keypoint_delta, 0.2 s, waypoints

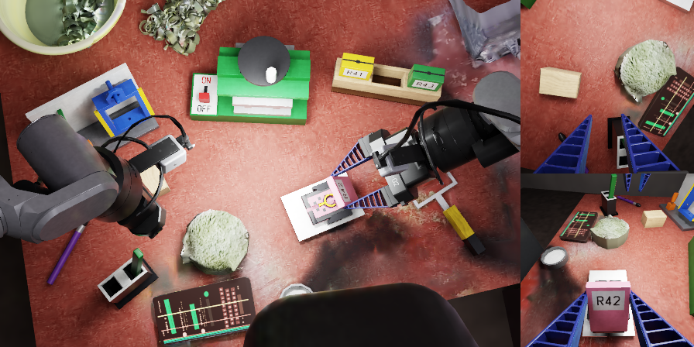R 133 1032 216, -81 48 -33, -38 0 93, 54. L -170 1010 176, 23 97 2, 65 -14 -75, 40. Camera 1120, 0 97 23, 100 0 0

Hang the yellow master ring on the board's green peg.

R500501500485499538516499462 L545501500535485504548487524
